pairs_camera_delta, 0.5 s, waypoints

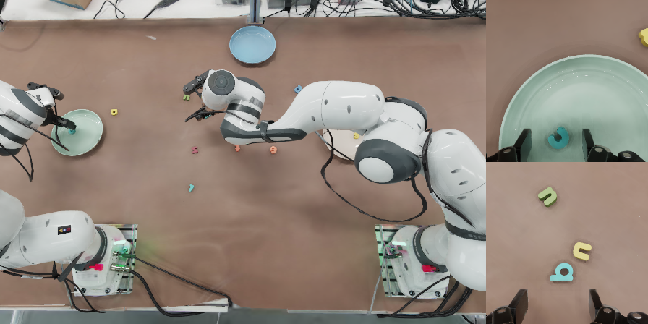R -124 -190 1094, -20 5 98, 79 -59 19, 60. L -672 -139 1106, 7 14 99, 96 26 -11, 52. Camera 1036, -2 -33 -94

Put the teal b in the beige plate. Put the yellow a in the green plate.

R: grip=-1 | L: position x=+65 y=-41 z=-37 rotation rx=-7.1 ry=-5.8 rz=-14.7 grip=-1
